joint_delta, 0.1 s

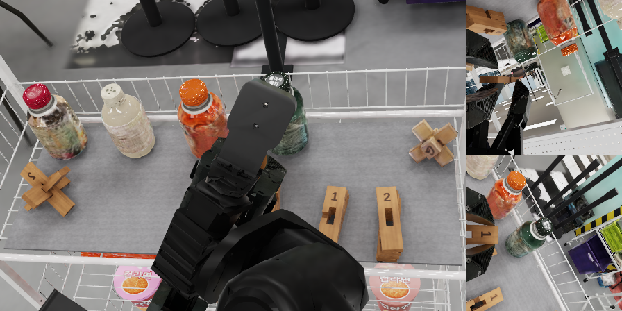R joints -21 -18 40 -103 -77 16 -67, 568 -49 143, 78 3 -63, -27 -89 -38, 24. L joints -2 11 -52 -83 82 -36 -8, 509 -26 126, 94 -33 9, -20 -33 92, 27. Camera 151 -202 733, 56 24 -79, 14 -97 -19

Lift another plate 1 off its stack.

R491490515501489486497476 L488503489503511493503473
